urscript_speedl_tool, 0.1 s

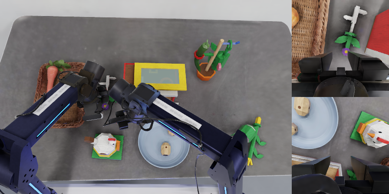R -13 738 252, -10 99 9, -95 -7 -29, 44. L -159 777 353, 3 96 27, 97 -9 22, 34. Camera 865, 4 90 43, 100 -4 0

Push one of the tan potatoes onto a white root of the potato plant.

speedl(in_tool([-0.003, -0.245, 0.069, 0.20, 0.13, 1.49]), a=5) # right
rq_move(119) # right
speedl(in_tool([-0.070, 0.064, 0.046, -0.01, 0.38, 0.59]), a=5) # left
rq_move(153) # left
